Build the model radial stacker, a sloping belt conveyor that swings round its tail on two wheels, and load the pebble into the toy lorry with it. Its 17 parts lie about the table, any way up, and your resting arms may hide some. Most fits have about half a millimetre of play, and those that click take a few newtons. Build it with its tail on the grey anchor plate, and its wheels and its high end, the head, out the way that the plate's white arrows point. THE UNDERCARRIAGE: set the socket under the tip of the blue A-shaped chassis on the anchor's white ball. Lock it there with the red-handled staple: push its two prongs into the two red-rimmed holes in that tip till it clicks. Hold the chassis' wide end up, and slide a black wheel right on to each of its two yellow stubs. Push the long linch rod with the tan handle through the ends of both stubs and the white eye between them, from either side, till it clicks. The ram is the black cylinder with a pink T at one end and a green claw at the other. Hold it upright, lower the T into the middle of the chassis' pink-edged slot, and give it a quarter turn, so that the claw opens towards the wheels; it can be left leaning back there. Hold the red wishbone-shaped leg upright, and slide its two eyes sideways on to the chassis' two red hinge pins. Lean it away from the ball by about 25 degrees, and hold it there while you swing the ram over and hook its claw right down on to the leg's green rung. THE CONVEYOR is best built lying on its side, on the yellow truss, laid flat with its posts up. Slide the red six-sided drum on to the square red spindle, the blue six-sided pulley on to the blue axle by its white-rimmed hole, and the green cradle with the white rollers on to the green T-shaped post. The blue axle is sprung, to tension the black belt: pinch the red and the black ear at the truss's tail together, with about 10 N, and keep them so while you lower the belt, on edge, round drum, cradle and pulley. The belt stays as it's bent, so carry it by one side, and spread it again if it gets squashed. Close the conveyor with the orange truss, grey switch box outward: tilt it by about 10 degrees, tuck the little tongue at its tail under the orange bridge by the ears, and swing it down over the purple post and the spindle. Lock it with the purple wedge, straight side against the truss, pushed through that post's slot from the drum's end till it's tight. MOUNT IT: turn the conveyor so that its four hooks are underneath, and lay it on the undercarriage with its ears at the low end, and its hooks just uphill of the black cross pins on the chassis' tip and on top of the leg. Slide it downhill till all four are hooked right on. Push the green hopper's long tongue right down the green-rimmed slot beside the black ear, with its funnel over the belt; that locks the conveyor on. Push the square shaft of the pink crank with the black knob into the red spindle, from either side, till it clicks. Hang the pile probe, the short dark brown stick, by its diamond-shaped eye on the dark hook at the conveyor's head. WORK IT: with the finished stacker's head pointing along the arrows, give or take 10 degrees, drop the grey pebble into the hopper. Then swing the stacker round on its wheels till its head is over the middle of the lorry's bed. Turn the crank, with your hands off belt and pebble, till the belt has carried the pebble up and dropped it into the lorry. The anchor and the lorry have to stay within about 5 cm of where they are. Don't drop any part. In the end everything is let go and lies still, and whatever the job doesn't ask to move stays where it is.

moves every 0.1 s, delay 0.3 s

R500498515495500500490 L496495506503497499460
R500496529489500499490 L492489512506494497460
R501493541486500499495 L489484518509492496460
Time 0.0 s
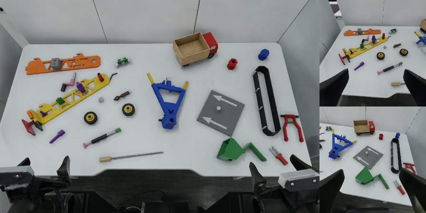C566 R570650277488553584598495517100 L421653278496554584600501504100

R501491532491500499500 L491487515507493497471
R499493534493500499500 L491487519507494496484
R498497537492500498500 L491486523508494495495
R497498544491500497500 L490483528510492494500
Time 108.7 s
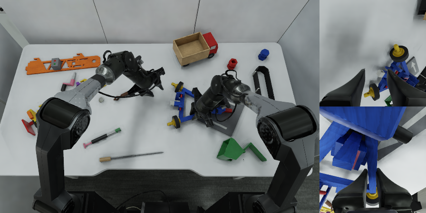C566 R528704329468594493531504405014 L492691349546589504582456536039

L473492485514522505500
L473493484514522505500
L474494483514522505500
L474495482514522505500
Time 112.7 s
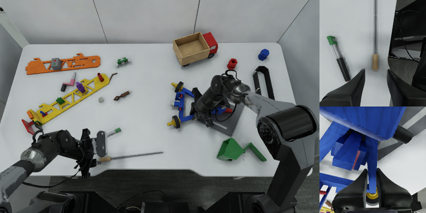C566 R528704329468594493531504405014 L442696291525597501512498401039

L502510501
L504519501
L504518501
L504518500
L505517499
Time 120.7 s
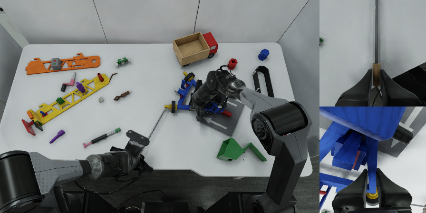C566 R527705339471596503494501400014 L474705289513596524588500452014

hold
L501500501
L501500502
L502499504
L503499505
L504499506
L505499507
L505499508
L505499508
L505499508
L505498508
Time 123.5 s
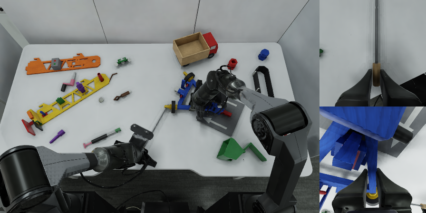C566 R527705339471596503494501400014 L478705295513596524588500452014

L510500520
L509501519
L506501512
L505501511
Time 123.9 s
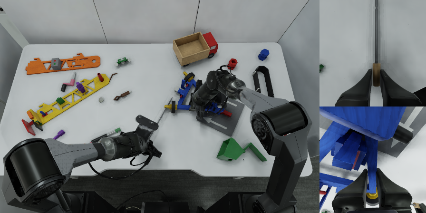C566 R527705339471596503494501400014 L482704303513596524588500452014

L504501510
L505501511
L503501507
L502501505
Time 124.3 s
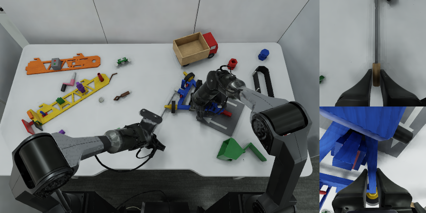C566 R527705339471596503494501400014 L484704308513596524588500452014

L502501505
L503501506
L503501507
L504501507
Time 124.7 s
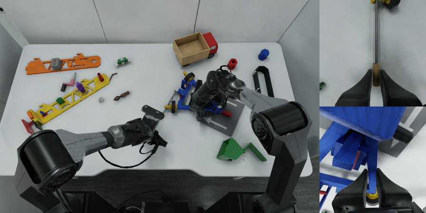C566 R527705339471596503494501400014 L486704311513596524588500452014

L503501506
L502501503
hold
hold
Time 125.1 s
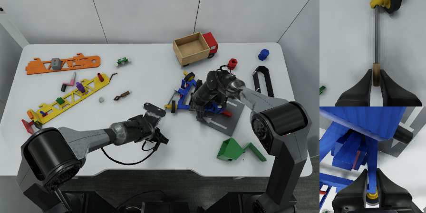C566 R527705339471596503493501400014 L487704313512596524588500452014

hold
L504501507
L507501514
L510500520
L510500521
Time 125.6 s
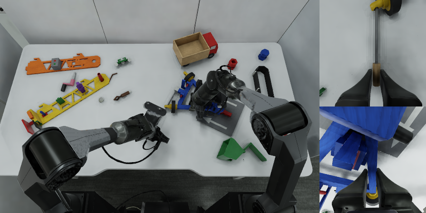C566 R527705339471596503493501400014 L487704314513596524588500452014

L510500521501500500500
L510500521
L510500521
L510499521
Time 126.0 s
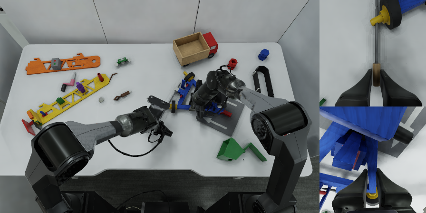C566 R527705339471596503494501400014 L491705320513596524588500452014

L506500514
L505500513
L505500513
L506499513
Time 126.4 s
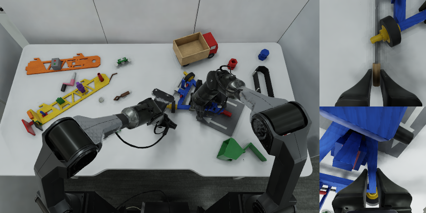C566 R527705339471596503494502400014 L494705327512596524588501452014

L504500509
L503500508
L503500508
L503500508
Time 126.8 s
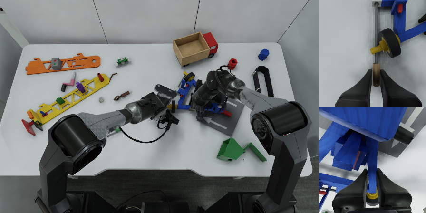C566 R527705339471596503494502400014 L496705330512596524588501452014

L503500508
L503500508
L501500506
L501500505
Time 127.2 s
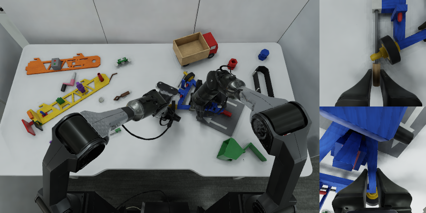C566 R527705339471596503494501400014 L498705333513596524588501452014

L501500504
L501500504
L501500504
L501500504
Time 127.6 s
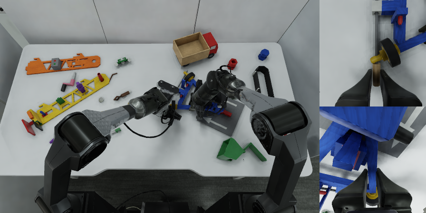C566 R527705339471596503493502400014 L498705334512597523588501452014

L501500504
L501500504
L501500503
L501500503
L501500502
L501500502
L501500502
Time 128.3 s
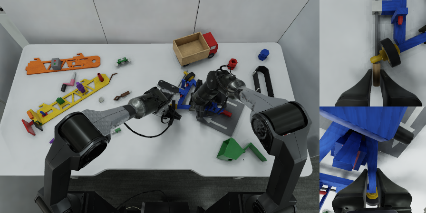C566 R527705340471596504493502400014 L498705334512597523588501452014

L501500502
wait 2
L501500501501500499514
L501500501501500499512
L500499499500500500507
R500500502 L498499495
R500500502 L498498495
L498498495
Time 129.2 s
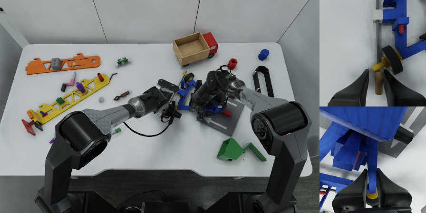C566 R527705339471596502496501400014 L499705336514596525588500452025

L498499495
L498499496
L498499497
L498499498
L499498499
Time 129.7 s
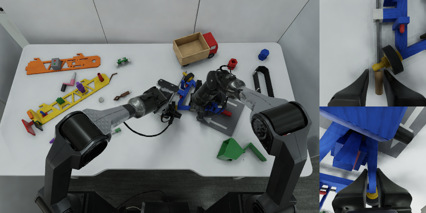C566 R527705339471596502496501400014 L499705336513596525588500452025

hold
hold
hold
hold
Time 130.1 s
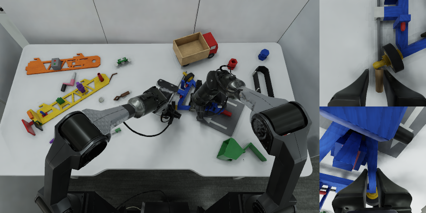C566 R527705339471596503495501400014 L498705335513596524588500452025

hold
hold
hold
hold
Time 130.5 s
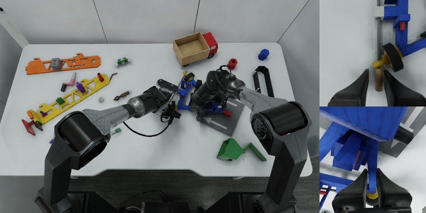C566 R527705339471596503495501400014 L498705335513596524588500452025

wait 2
R500500500500500500514
R500500500500500500512
R500500500500500500509
hold
R502500501
R502500501
R502500501
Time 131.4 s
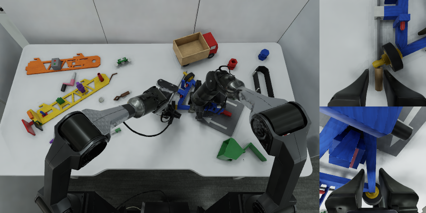C566 R526705339471596503494501400025 L498705335513596524588500452025

R502500501
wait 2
R504488500 L498488496
R508475500 L497475493
R513463499503498500500 L493465490501504500500
R516455498506495500500 L491463489502508500500
R519456496509492498540 L478473489501512502513
R520462492510489497540 L468483491500514504513
R520468489510489496540 L462491493498513505507
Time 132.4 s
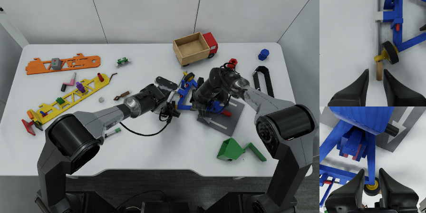C566 R528698339470595504494503400025 L496697334513596525587501451025

R520472488510488496532 L457497494497511505500
R521473488510489496519 L456500493497509505500
R521473488511489496507 L456502492497508504500
R516481490507492496500 L470502495497505503500
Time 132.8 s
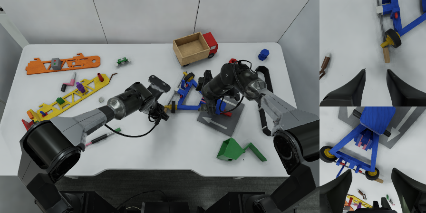C566 R533685338469594513504515401077 L487690331513596524578505438037

R515482490508491496500 L471504494497505502500
R517481488508491495500 L467505492496505502500
R520478486510490495500 L460506488496506503500
R516484489507492495500 L471504492497504502500
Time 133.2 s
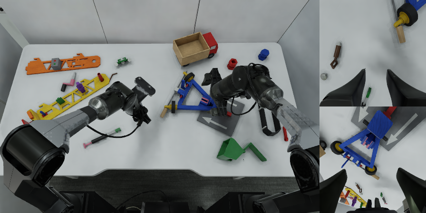C566 R537677335470593520513525404090 L475690329510597520572507431037

R515485488508492495500 L473505490497504502500
R517484486508491494500 L470506487496505502500
R519481484510490494500 L463508483495506502500
R515485489508493495500 L473506488496504501500
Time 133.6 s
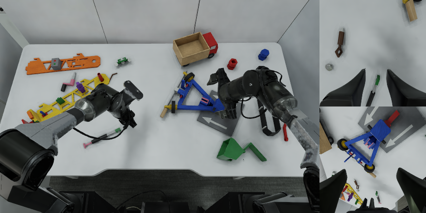C566 R542670332471592526523534409090 L463691326507599515567506426037

R515487488508493494500 L474507485496505501500
R517487486509492493500 L473507481495507501500
R519484483510491492500 L467509476494509501500
R515488488508493494500 L476507483495507500500
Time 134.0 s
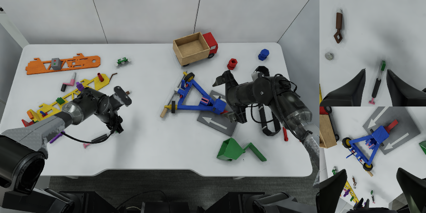C566 R546664328472590533531541414090 L452693322505599510562505422037

R518486485510492493500 L482506484496511499500
R522484479513490490500 L485506483496516498500
R525482474516488488500 L490505487497514498500
R526481473517487486500 L495503493498508498500
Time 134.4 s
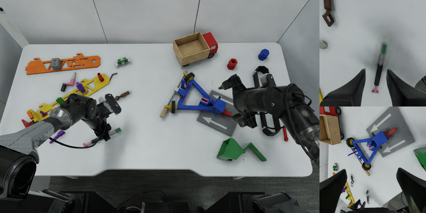C566 R550659323473588540540547422090 L443695316504600504554501416037

R526484473517487485500
R525487473516488485500
R518492482511492489500
R516495484510493489500
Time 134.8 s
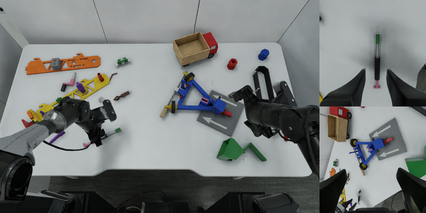C566 R556653315477583551554554436090 L440696313506600501542498409037

R515496484509494489500
R516497484509494489500
R513497489507495491500
R511499490506496492500
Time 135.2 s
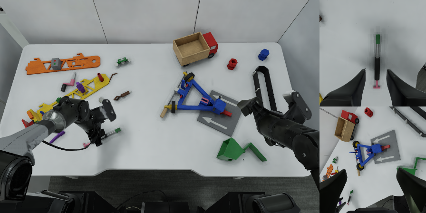C566 R561650308480578559566556449090 L440696313507600501543498410037

R509500491505496493500
R509500491505497493500
R509500492505497493500
R508500492505497493500
